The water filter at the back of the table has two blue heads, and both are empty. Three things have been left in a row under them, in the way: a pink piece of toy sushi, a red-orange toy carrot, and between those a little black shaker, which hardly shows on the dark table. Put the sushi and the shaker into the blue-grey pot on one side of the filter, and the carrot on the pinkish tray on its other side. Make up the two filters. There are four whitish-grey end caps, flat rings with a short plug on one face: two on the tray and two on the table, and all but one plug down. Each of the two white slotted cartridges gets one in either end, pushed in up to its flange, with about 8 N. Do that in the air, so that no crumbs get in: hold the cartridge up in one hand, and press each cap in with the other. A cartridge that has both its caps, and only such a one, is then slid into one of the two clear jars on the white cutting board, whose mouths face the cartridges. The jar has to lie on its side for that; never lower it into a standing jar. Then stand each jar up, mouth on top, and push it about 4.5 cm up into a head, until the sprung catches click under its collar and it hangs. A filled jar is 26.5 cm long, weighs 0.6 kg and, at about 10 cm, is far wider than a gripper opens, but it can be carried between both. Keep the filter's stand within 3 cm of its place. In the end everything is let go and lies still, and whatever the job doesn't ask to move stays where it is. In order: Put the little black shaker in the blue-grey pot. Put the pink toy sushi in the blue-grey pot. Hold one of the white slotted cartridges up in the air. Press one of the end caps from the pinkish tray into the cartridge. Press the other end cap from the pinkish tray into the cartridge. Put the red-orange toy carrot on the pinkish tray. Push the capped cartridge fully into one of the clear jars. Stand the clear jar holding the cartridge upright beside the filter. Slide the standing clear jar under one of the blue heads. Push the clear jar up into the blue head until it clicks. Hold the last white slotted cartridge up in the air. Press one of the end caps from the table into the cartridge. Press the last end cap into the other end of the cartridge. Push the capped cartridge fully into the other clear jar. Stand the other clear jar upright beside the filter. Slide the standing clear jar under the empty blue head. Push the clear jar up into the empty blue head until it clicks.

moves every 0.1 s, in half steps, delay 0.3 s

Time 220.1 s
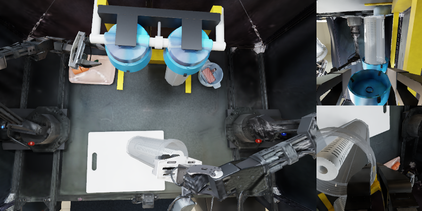C581 R505638231449586508415448511007 L449666323598500479479501402060

R537476562498502508494
R540478562498502508494
R537480557498502508494
R536482560498504508494
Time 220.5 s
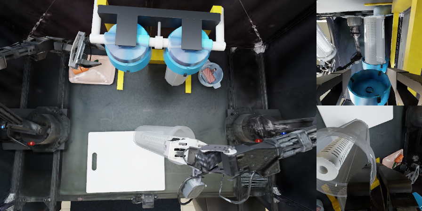C581 R512638242449586509415448513007 L449666323598500479479501402060

R537484562497504507494
R535484558499502506494
R536486560499502506494
R540488562499504506494
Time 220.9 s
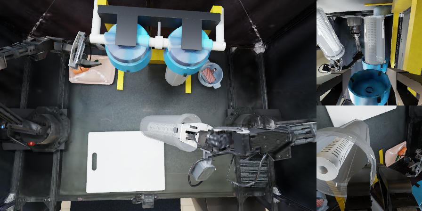C581 R519638253449586510416448515007 L449666323598500479479501402060

R533488552499504506494
R530498547499504506494
R530506540
R525518529
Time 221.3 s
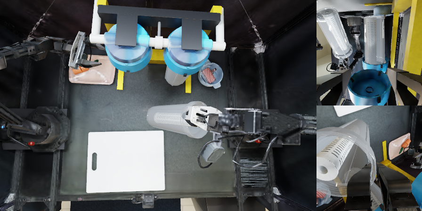C581 R526638264450586511416448517007 L449666323598500479479501402060

R517524518501500504494
R501524504498500501494
R487520499499498498494
R465510502497498492494
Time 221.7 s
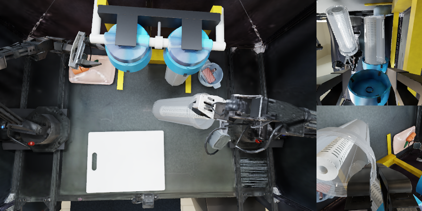C581 R532642270450586512416449519007 L449666323598500479479501402060

R447508507495498486494
R429498510495498482494
R423500512494498477494
R420506514493500476494
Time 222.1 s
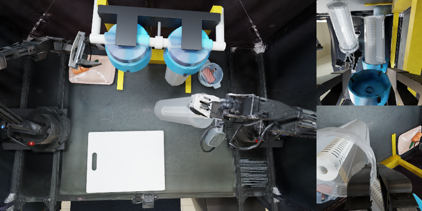C581 R528645271455589511413454519007 L449666323598500479479501402060

R421508513493500476494
R421514513493498476494
R429518513494498477494
R448514506494498485494
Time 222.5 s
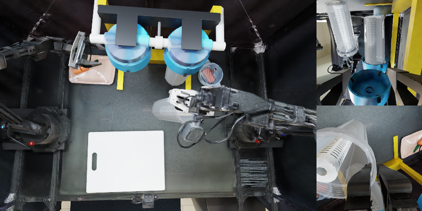C581 R515644273469595508408468521007 L449666323598500479479501402060

R457516505495498486493
R459516504497498488493
R462518504497498488493
R468516503496498491493
